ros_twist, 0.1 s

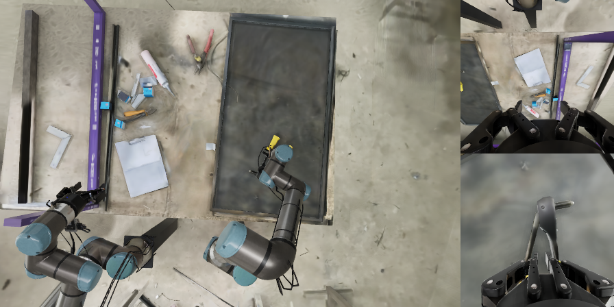R 534 -413 19, -1 0 -100, 50 87 0, 22. L 368 337 423, 47 0 -88, 1 100 1, 88. Camera 432 -188 1393, 8 0 -100, 5 -100 0

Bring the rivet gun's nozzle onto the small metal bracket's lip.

right_twist: {linear: {x: 0.000, y: 0.002, z: 0.111}, angular: {x: 0.02, y: 0.04, z: 0.00}}
right_gripper: {position: 0.039}
left_twist: {linear: {x: 0.000, y: 0.000, z: 0.000}, angular: {x: 0.00, y: 0.00, z: 0.00}}
left_gripper: {position: 0.088}
